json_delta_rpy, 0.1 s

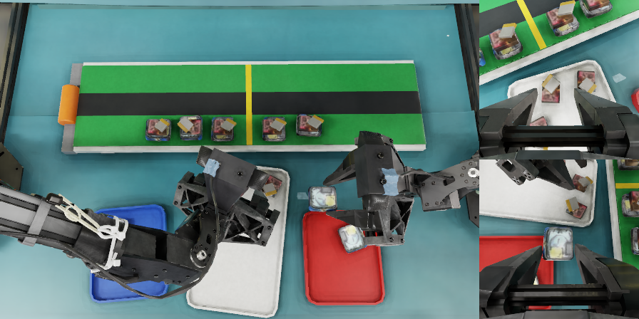R -16 -138 80, 0 67 -74, 100 1 1, 37. L 14 1 43, 63 -32 -71, -41 -91 4, 46. Camera -133 0 685, 28 0 -96, 0 -100 0

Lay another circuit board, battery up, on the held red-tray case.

{"right": {"position": {"x": 6.2, "y": 6.1, "z": 1.4}, "rotation": {"roll": 0.0, "pitch": 0.0, "yaw": 3.9}, "grip": 0.00}, "left": {"position": {"x": 0.0, "y": 0.0, "z": -1.1}, "rotation": {"roll": 0.0, "pitch": 0.0, "yaw": -0.2}, "grip": 0.69}}
